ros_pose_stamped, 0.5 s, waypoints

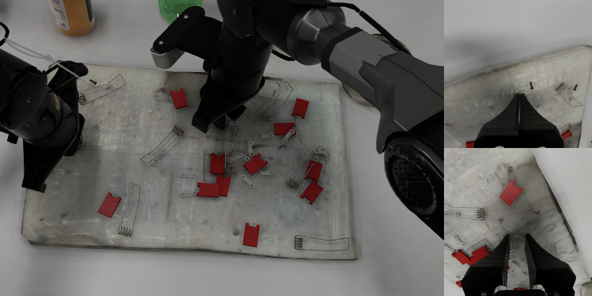R 384 -45 35, -2 8 -100, 83 -55 -6, 20. L 339 142 27, 24 -11 -96, 94 -23 26, 0. Camera -3 4 710, 44 -6 -89, 0 -100 7
right_pose: {position: {x: 0.3835, y: -0.0450, z: 0.0349}, orientation: {x: -0.880, y: -0.473, z: -0.012, w: 0.038}}
right_gripper: {position: 0.0200}
left_pose: {position: {x: 0.3390, y: 0.1424, z: 0.0271}, orientation: {x: 0.781, y: 0.610, z: 0.060, w: 0.120}}
left_gripper: {position: 0.0000}

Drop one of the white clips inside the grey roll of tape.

right_pose: {position: {x: 0.4439, y: -0.2165, z: 0.0847}, orientation: {x: -0.899, y: -0.435, z: -0.038, w: -0.014}}
right_gripper: {position: 0.0000}
left_pose: {position: {x: 0.3323, y: 0.1480, z: 0.0160}, orientation: {x: 0.780, y: 0.613, z: 0.054, w: 0.109}}
